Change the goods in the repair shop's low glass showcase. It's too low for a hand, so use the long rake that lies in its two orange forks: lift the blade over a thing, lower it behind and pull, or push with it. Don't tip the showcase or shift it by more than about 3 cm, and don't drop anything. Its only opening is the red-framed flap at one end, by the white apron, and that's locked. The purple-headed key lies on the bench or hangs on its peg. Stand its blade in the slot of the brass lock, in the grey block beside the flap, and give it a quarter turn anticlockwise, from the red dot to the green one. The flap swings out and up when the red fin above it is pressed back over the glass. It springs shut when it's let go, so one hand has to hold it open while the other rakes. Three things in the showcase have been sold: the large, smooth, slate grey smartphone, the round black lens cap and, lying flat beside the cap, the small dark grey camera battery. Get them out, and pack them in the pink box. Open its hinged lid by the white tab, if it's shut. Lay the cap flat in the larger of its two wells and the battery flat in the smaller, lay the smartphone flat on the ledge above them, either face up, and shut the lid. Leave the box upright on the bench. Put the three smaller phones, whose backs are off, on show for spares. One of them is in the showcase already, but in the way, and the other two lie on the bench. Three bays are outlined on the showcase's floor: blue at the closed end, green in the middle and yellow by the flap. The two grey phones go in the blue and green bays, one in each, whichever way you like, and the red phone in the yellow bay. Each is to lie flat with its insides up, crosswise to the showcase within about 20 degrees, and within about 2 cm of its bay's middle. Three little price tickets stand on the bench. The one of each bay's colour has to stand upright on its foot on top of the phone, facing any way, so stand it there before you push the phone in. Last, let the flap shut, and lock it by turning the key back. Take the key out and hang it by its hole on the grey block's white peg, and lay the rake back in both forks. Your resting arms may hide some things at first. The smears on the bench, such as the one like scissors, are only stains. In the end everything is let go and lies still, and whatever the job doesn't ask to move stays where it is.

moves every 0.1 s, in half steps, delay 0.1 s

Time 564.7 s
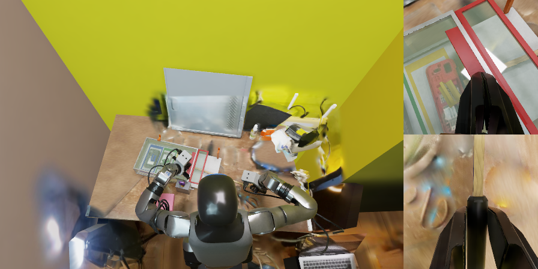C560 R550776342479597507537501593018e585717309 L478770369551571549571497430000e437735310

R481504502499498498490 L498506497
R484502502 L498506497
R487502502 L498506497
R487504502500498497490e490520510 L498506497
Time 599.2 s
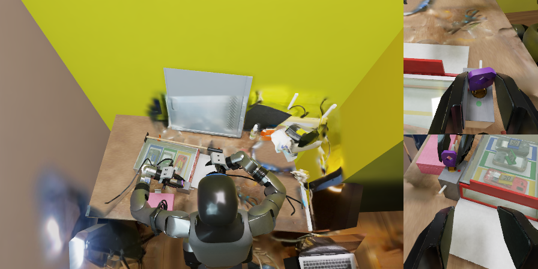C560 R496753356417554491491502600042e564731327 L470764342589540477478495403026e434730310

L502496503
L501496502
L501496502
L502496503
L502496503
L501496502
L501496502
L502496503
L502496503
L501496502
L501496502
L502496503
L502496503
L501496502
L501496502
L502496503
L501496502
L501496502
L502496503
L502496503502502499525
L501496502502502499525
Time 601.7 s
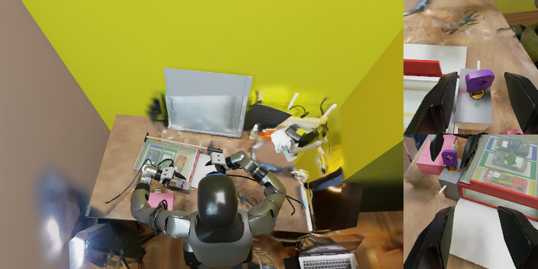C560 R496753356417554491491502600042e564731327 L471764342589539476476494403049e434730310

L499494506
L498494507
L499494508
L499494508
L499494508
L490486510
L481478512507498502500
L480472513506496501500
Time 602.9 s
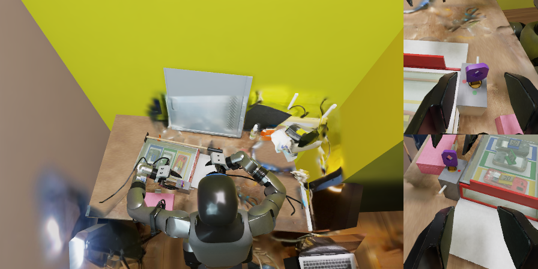C560 R496753356417554491490502600042e564731327 L466760342588543479479494402049e432724310

L472480513506482505500
L467482512506478508500
L481486512505484504500
R488504494 L483486510505486504505
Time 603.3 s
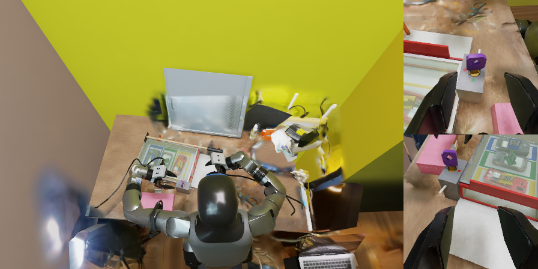C560 R496753356417554491490502600042e564731327 L461759343587547487489494401049e430721307

R479506488501502504500 L486488511507488502505
R471508482 L481486512506486505500
R470510480499502506500 L481486512506486505500
R470510480 L481486512506486505500
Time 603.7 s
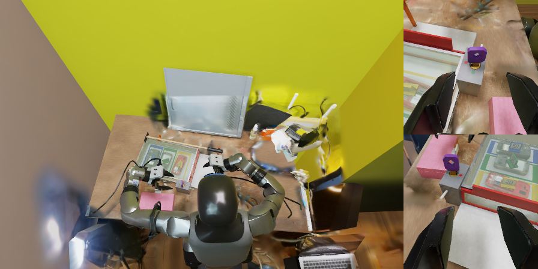C560 R493754354415552492492502600042e563732327 L458758343586550493496493400054e429718304

R475510484500500503500 L484488512507488502500
R475508484501500504500 L484488512507488502500
R474510482 L481486512508488504500
R469510478501500504500 L478486511506486505500
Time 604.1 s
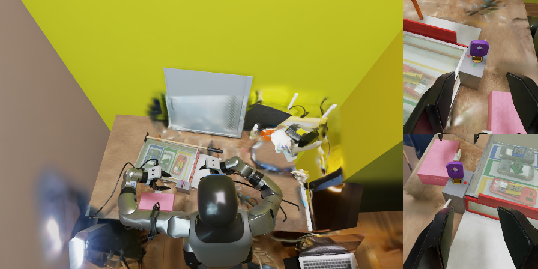C560 R489755352414550492492502600042e561735326 L456758343585552499503493400054e428716303

R469510478501502504500 L480486510506486505500
R470512477501502504500 L480486510506486505500
R476508481 L483486510508488504500
R474508482501500504500 L484486512508490504500
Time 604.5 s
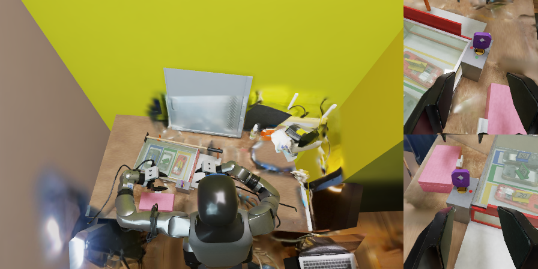C560 R484757349412547494494502600042e559738325 L452757342583555505511493401054e428713300

R477508482 L484486512508490504500
R476508481501500504500 L484486512508490504500
R478508484 L484486512508490504500
R478506484500500503500 L486486511508492504500
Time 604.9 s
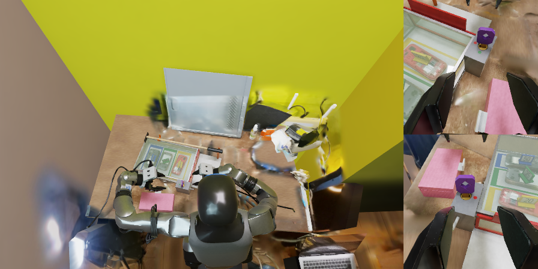C560 R480758347411545495495502600042e557740324 L450757343581557510517493402054e427711299

R480506483 L486486511506492505500
R481506484500500503500 L487488510505492504500
R484508485 L487490510507492502500
R484506485 L487490510507492502500
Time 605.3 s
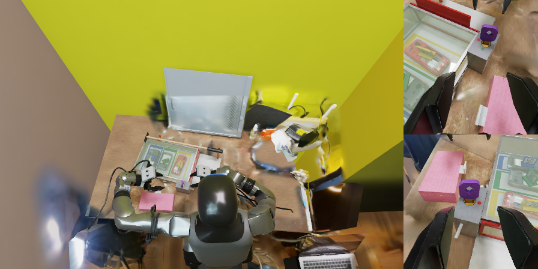C560 R478759345410544496496502600042e556741323 L449756343580559513521494402054e427710298

R486504488500498503500 L489488508507494502500
R490504490 L489488508505494504506
R494504492 L487490510505494504506
R497504492 L486490508505492504500
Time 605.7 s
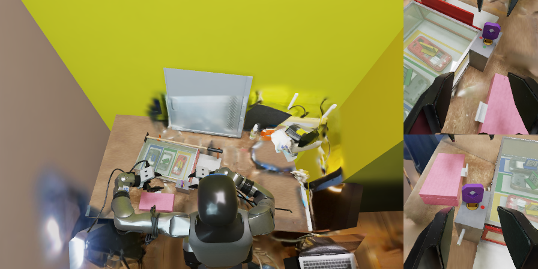C560 R476759344410543496496502600042e555742322 L447756343579560516524494403058e427709298

R497502492 L484490509505492504500
R497502492 L483490508506492505500
R495502494 L486490508506492505500
R494502492 L486490508506492505500
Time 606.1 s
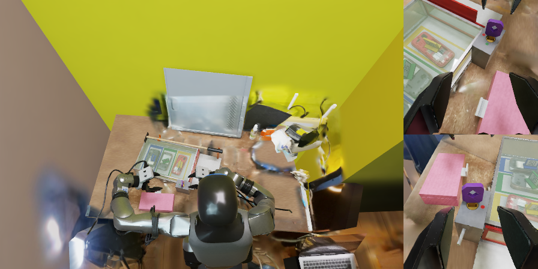C560 R476759344410543496496502600042e555742322 L446756343577561519528494404059e427707297

R495502494 L487488510505492504500
R497502492 L484488509505492504500
R497502492 L484490509505492504500
R497502492 L486490508505494504500
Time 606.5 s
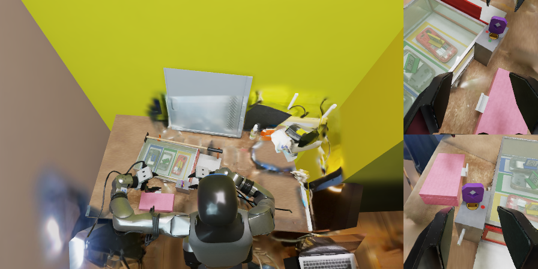C560 R476759344410543495496502600042e555742322 L444756343575562522532495405059e427706296

R494502492 L489490508505496504500
R494502492 L492490509505498504500
R496502495 L493492508507498502500
R496502495 L493492508507498502500
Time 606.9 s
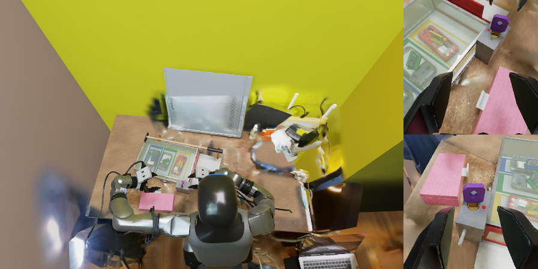C560 R476759344410543495496502600042e555742322 L443756343574563523534495406059e427705296

R496500495 L493492508506500501500
R496500495 L494490509
R496502495 L494490509
R496502495 L494490509505498504500
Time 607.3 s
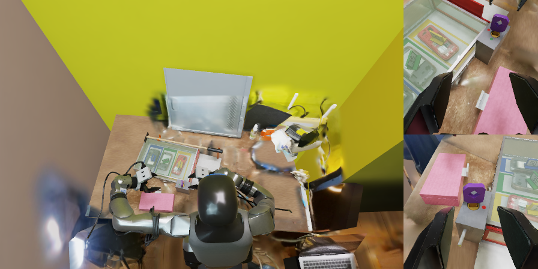C560 R476759344410543495496502600042e555742322 L443756343574563523534495406059e427705296

R496500495 L494490509505498504500
R498500497 L494490509507498502500
R498500497 L494490509507498502500
R496500495 L493490508507500502500
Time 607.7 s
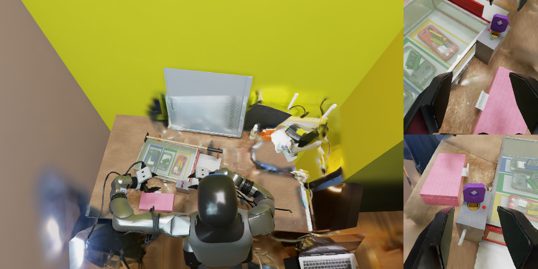C560 R476759344410543495496502600042e555742322 L443756343574563523534495406059e427705296

R498500497 L494490509507500502500
R498502497 L494490509
R498500497 L494492509
R498500497 L494492509
R498500497 L493492508
R498500497 L493492508
R498500497 L493490508
R498500497 L494492509
R499502496 L494492509
R498502497 L494492509
R498500497 L494492509
L494490509
L494490509
R485504496503500500500 L494490509
R475508496 L493490510
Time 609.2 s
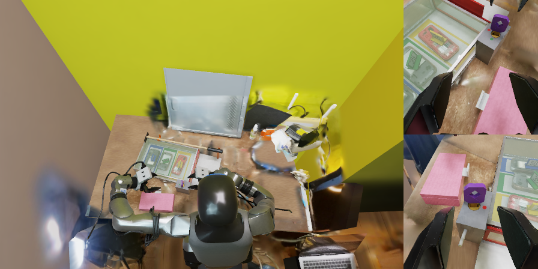C560 R476759343410542495496502600042e554742322 L443756343574563524534495406059e427705296

R473512498 L494490509
R484510502 L494490509
R487508502 L494490509
R486506501501502502500 L493492508
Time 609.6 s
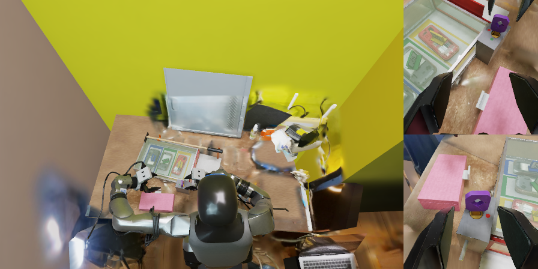C560 R472761343410542495496502600042e551743322 L443756343574563524534495406059e427705296

R483506500 L493492508
R484508499 L493492508
R484510499 L495492506
R487508500 L496492508
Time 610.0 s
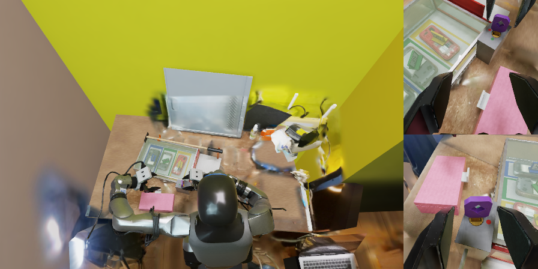C560 R469761343409542496497502600042e549743322 L443755343574563524534496406059e427705296

R490504500502500499460 L496492508
R496502501503500500460 L495494506
R497500500503500500472 L495494506
R499500498500500500474 L495494506
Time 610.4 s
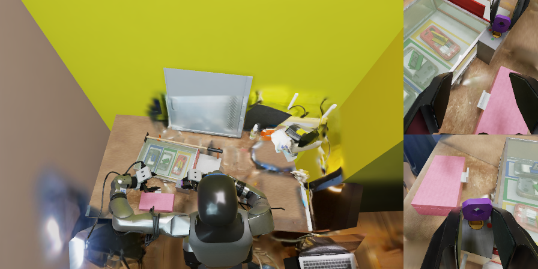C560 R468762343409542497497501600026e548744322 L443755343574563524534496406059e427705296

R499500498500500500474 L496494505
R499500498500500500474 L498494507
L498494507
L496494505
L496494505
L498494507
L498494507
L496494505
L496494505
L496494505
L498494507
L498494507
L496494505
L496494505
L496494505
L496494505
L498494507
L498494507
L496494505
L496494505
L496496505
L496496505
L498496504
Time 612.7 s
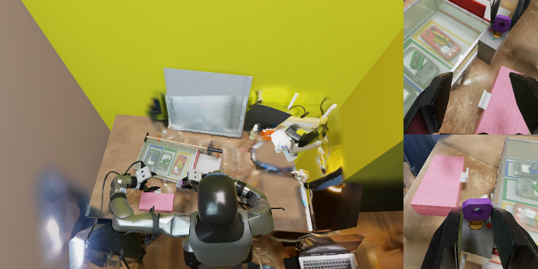C560 R468762343409542497497501600026e548744322 L443755343574563525534497406059e427705296

L498496504
L498496504
L498496504
L498496504
R500502500499514498490 L498496504
R500502500495528496490 L498496504
R500504500495538496490 L498496504
R500504500498540497490 L498496504
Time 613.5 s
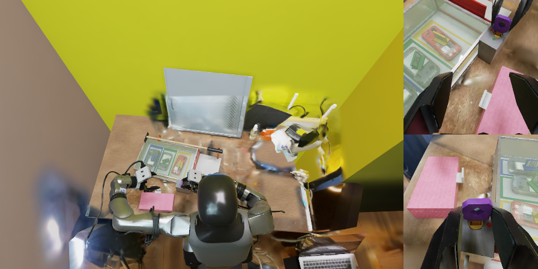C560 R468762343410542506508502600026e548745320 L443755343574563525534497406059e427705296

R500504500499540498490 L500496503
R500506500500540497490 L500496503
R502506499500526497490
R500504497500510497490
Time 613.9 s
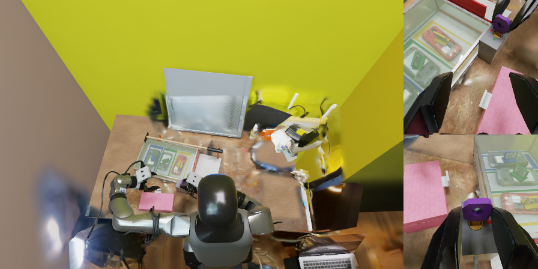C560 R467762344414542528532503595026e546749313 L443755343574563525534497406059e427705296

R500506497
R500506497
R500506497
R500506497
R500506497
R500506497
R500506497
R501500494501492502490
R501492494504486505490
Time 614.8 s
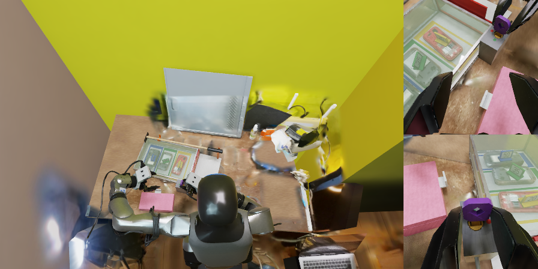C560 R467762344415543530534502594026e545750312 L443755344573563525534498406059e427705296

R501470494504486505490
R503452498501494502490
R532460489
R561480481498498501490
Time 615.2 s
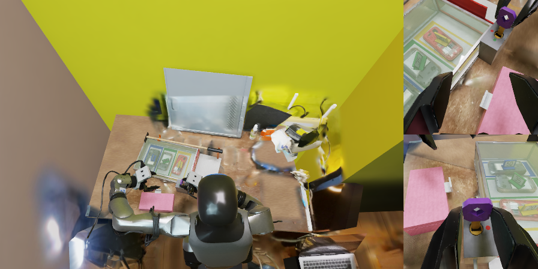C560 R468757343412541525528501596026e547749314 L443754344573563525534498406059e427705296

R555494483
R553494480
R559498478500496503490
R551502484
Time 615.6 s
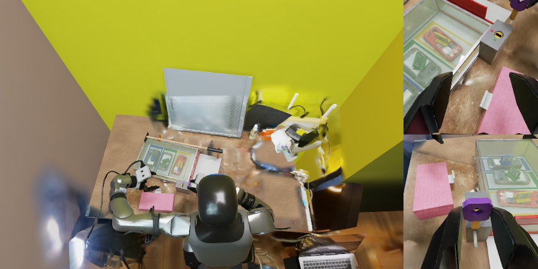C560 R478757340412541525528502596026e555749310 L443754344573563525534498406059e427705296

R523514490
R509532496
R512550499
R508536501
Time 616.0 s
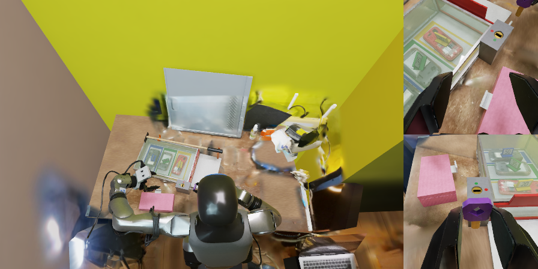C560 R483759338411540523527503596026e561748306 L443754344573563525534498406059e427705296

R506530501
R504528499
R504532499
R504528499
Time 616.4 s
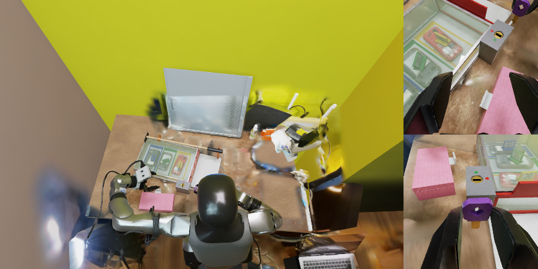C560 R483765338411540524527502596026e562748304 L443754344573563525534498406059e427705296

R506526501
R504522499
R504522499
R503522498
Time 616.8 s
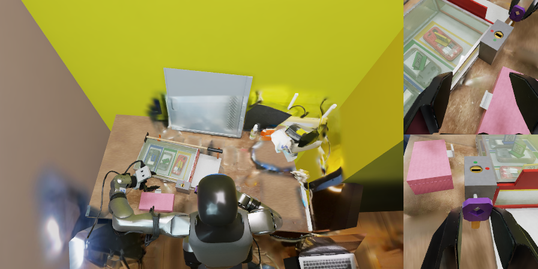C560 R483769338412540524527502596026e561748303 L443754344573563525534498406059e427705296

R505516496
R505510496
R503506498
R504506499
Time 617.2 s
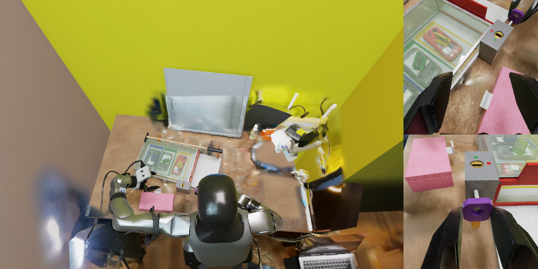C560 R483770338411540524527502596026e561748303 L443754344573563525534498406059e427705296

R504506499
R503504498
R504504499
R504504499
R504504499
R503504498
R503504498
R503504498
R504504499
R504504499
R503504498
R502504499
R503504498
R504504499
R504504499
R503504500
R502504499
R504504499
R504504499
R502502499
R502502499
R498504501501500502490
R492506503
R494506502
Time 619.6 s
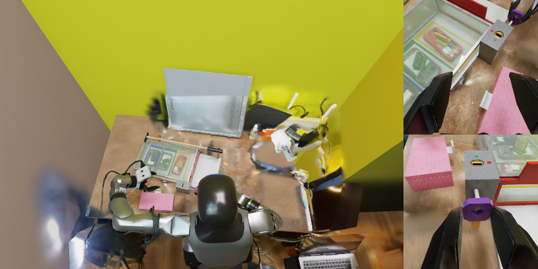C560 R483771338411539524527502596026e561749303 L443754344573563525534498406059e427705296

R494506502
R492506503
R488506504
R488506504
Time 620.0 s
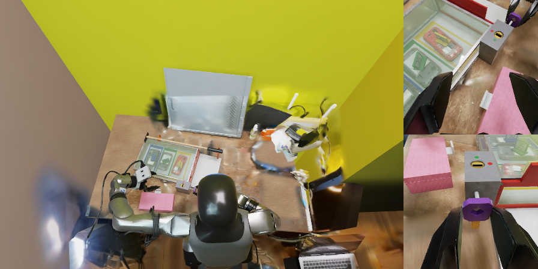C560 R481771339411539524527502596026e560749303 L443754344573563525534498406059e427705296

R490506503
R488506501
R490506503
R487504502
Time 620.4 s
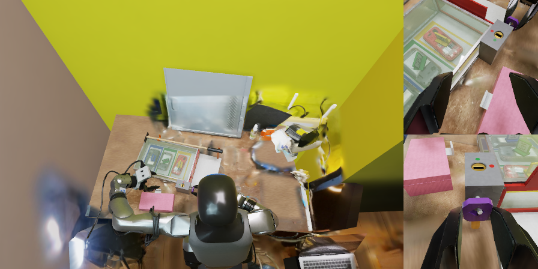C560 R479772339411539524527502596026e558750304 L443754344573563525534498406059e427705296

R491502502
R496502501
hold
hold
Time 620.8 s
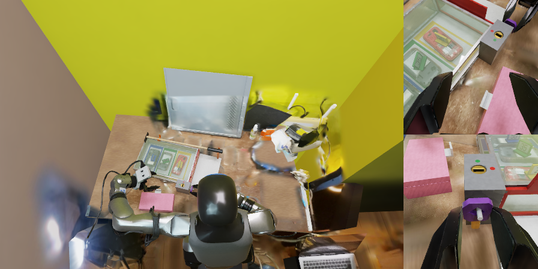C560 R478772340411539524527502596026e556750305 L443754344573563525534498406059e427705296

R500504500
R502506499
R500504500503500500516
R500502500501500502516
R502502499500500500514
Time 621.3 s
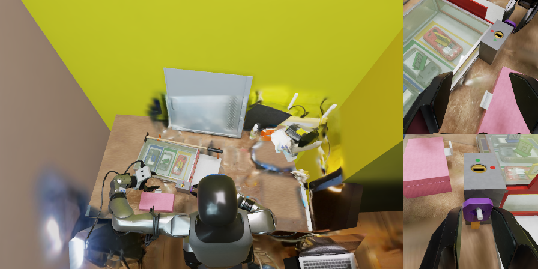C560 R478773340411539524527501596033e556750305 L443754344573563525534498406059e427705296

hold
hold
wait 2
R512496496
R521492494
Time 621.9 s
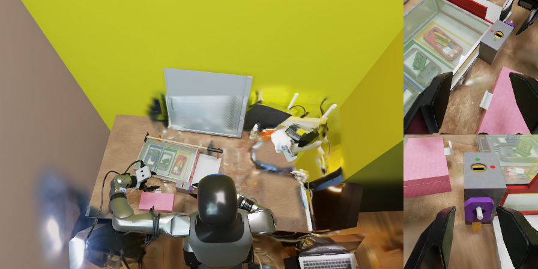C560 R478773340411539524527501596041e557750305 L443754344573563525534498406059e427705296

R525488494
R524488495
R521486494
R519488496
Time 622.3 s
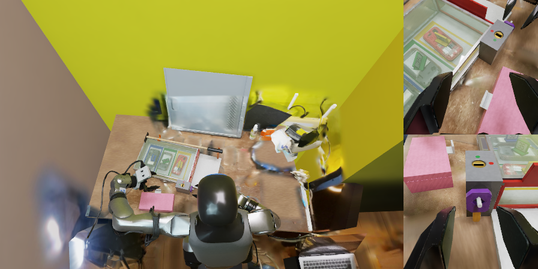C560 R482771338411539524527501596041e560749303 L443754344573563525534498406059e427705296

R515490496
R515492496
R515494496
R515494496
